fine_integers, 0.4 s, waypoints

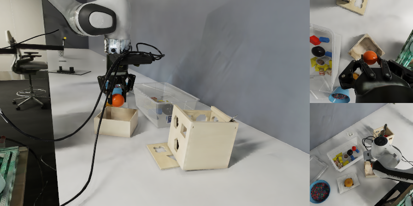R 424 87 117, -2 1 -100, -98 -20 1, 52. Camera 208 -636 356, 44 85 -31, 90 -44 5
42364,8727,11659,-24352,19822,334,5162

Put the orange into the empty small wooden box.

42630,9464,6265,-24220,20023,50,1211
